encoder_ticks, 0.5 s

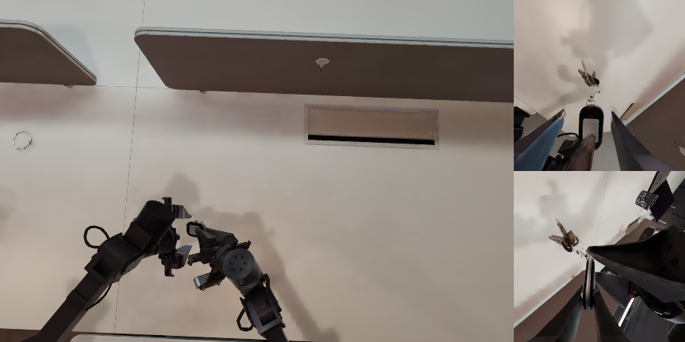R joints 30 86 62 -7 -18 -134, 368 -30 187, 52 68 -52, -14 67 73, 13. L joints -35 116 116 -68 11 -128, 365 5 168, 13 -36 -92, 99 4 13, 65. Camera 399 -156 1039, 13 1 -99, 4 -100 0
2394,3031,2755,1967,1848,524,13,1649,3372,3365,1270,2172,593,65

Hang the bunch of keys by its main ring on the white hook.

2395,3031,2754,1971,1838,531,0,1655,3364,3378,1249,2174,599,66
